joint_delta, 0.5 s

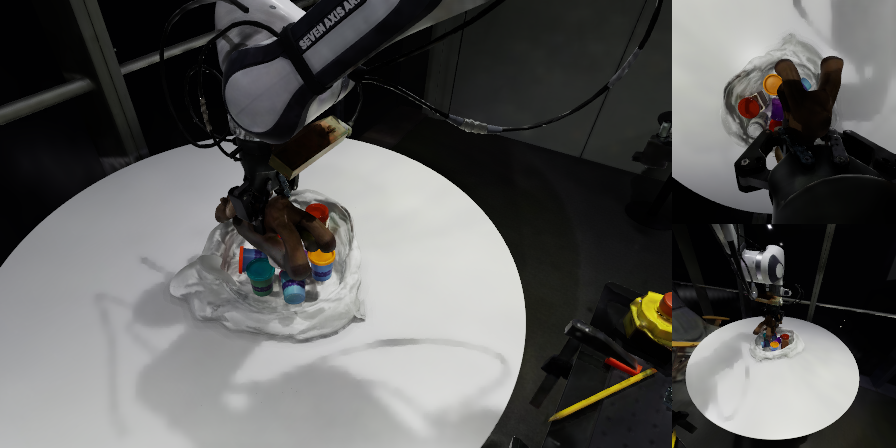R joints -1 38 10 -92 -7 131 5, 687 96 145, -1 2 -100, -10 99 2, 54. Camera 254 444 608, 49 -58 -65, -77 -64 0

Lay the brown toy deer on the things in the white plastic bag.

R503503497506485495492460
